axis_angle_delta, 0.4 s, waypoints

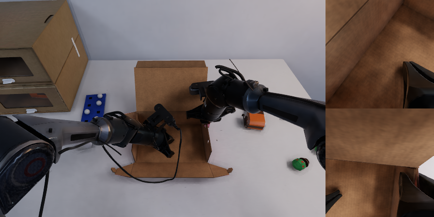R 407 -109 60, 34 -1 -94, 10 -99 5, 12. L 356 13 14, 34 -54 -77, -84 -54 1, 0. Camera 10 31 575, 65 1 -76, -1 -100 -1

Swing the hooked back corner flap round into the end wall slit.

right position: -0.2 0.2 0.3; rotation: 0.37 0.20 -0.91 7.2; gripper: 0.2
left position: -0.1 0.6 -1.3; rotation: 0.79 0.54 0.29 1.9
